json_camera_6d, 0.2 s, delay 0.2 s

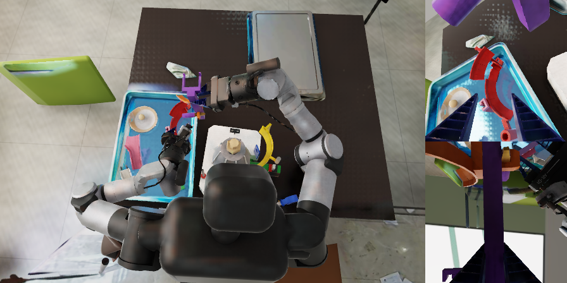R -66 -147 1027, -84 12 53, -2 97 -24, 22. L -134 -43 1222, 10 -62 78, 85 46 25, 46. Camera 1341, -1 -35 -94
{"right": {"position": [-0.066, -0.147, 1.027], "rotation": [0.544, 0.213, 0.812, -0.018, 0.970, -0.243], "gripper": 0.022}, "left": {"position": [-0.134, -0.043, 1.222], "rotation": [0.512, -0.637, -0.576, 0.853, 0.458, 0.252], "gripper": 0.046}}

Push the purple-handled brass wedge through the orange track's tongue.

{"right": {"position": [-0.066, -0.147, 1.027], "rotation": [0.544, 0.213, 0.812, -0.018, 0.970, -0.243], "gripper": 0.000}, "left": {"position": [-0.147, -0.050, 1.231], "rotation": [0.257, -0.809, -0.528, 0.962, 0.266, 0.061], "gripper": 0.047}}
